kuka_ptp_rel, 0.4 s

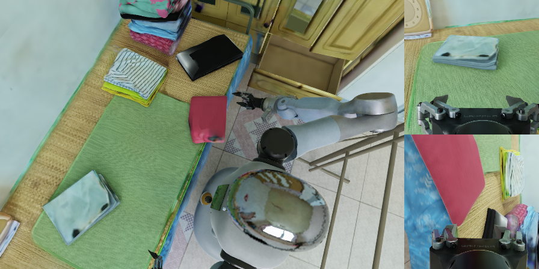R joints -154 51 68 115 -28 5 18, 187 -539 111, 82 -16 -54, 53 -14 84, 70. L joints 111 -77 -73 -137 -19 34 39, 303 335 180, 79 -20 -58, -26 -97 -2, 103. Camera 144 50 1233, 11 -28 -95, -93 -37 0

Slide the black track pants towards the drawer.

R: PTP_REL {A1 3.77, A2 -2.56, A3 4.60, A4 -1.71, A5 7.66, A6 -2.94, A7 -10.53}
R: GRIP(67.5)
